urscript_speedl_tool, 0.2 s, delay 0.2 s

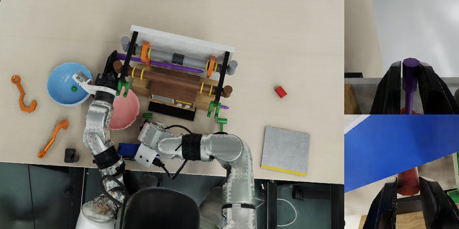R -25 914 187, 12 97 22, -86 -1 51, 23. L -150 777 366, 19 -1 98, 0 -100 -1, 17. Camera 940, 0 97 26, 100 0 0

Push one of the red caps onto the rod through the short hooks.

speedl(in_tool([0.002, 0.001, 0.001, 0.00, 0.00, 0.00]), a=5) # right
rq_move(157) # right
speedl(in_tool([0.000, 0.000, 0.000, 0.00, 0.00, 0.00]), a=5) # left
rq_move(251) # left
